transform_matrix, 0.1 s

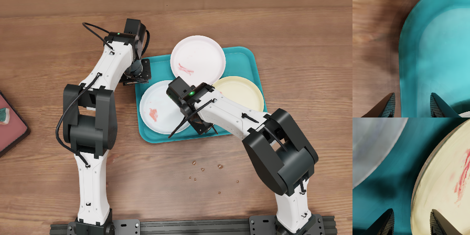R 328 -68 36, 20 -31 -93, 56 -74 37, 33. L 464 165 33, 8 2 -100, 9 -100 -1, 32. Camera 25 33 923, 33 1 -94, -3 -100 -2
right matrix: 0.806 0.556 0.204 0.328 0.592 -0.743 -0.312 -0.068 -0.021 0.372 -0.928 0.036; gripper: 0.033
left matrix: 0.992 0.092 0.081 0.464 0.091 -0.996 0.015 0.165 0.083 -0.008 -0.997 0.033; gripper: 0.032

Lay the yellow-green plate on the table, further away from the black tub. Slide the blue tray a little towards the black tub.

right matrix: 0.806 0.556 0.201 0.328 0.591 -0.742 -0.317 -0.072 -0.027 0.375 -0.927 0.030; gripper: 0.032
left matrix: 0.993 0.090 0.073 0.462 0.089 -0.996 0.018 0.167 0.074 -0.011 -0.997 0.026
